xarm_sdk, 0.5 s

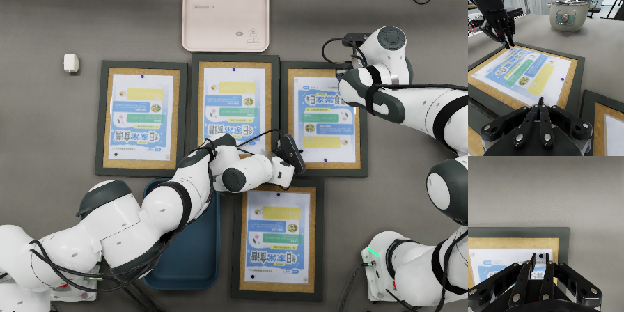R 584 -400 35, 0 -1 -100, -1 -100 1, 27. L 335 -225 28, 29 -64 -71, -91 -41 0, 0. Camera 209 -1 1267, 9 0 -100, 0 -100 0
right.set_servo_cartesian([583.7, -399.9, 35.1, 179.6, 0.0, -0.5])
right.set_gripper_position(254)
left.set_servo_cartesian([335.3, -225.2, 27.8, -179.7, -44.8, -66.1])
left.set_gripper_position(3)

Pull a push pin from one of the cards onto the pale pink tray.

right.set_servo_cartesian([585.4, -399.8, 35.2, 179.6, 0.1, -0.5])
right.set_gripper_position(251)
left.set_servo_cartesian([336.2, -226.7, 26.3, -179.7, -45.0, -65.8])
